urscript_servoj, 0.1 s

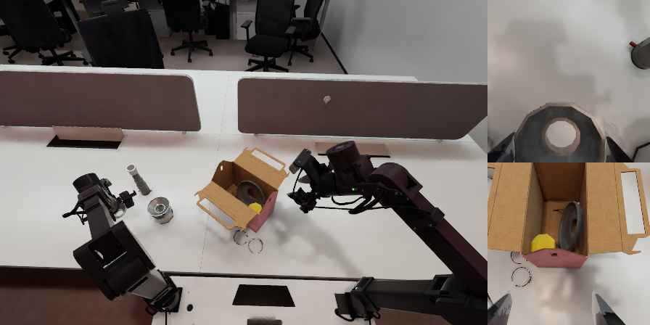R joints 40 73 91 -65 -8 -12, 241 -77 300, 39 54 -75, 81 -59 0, 60. L joints 45 82 60 -39 3 5, 255 534 102, 34 28 -90, 63 -78 0, 64. Camera -100 75 817, 64 0 -77, 2 -100 2
servoj([0.6897, 1.2815, 1.5949, -1.1384, -0.1422, -0.2011]) # right
rq_move(80) # right
servoj([0.7820, 1.4352, 1.0392, -0.6784, 0.0555, 0.0838]) # left
rq_move(71) # left

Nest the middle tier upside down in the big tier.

rq_move(81) # right
servoj([0.7048, 1.3530, 1.1108, -0.8514, 0.0788, 0.1362]) # left
rq_move(101) # left
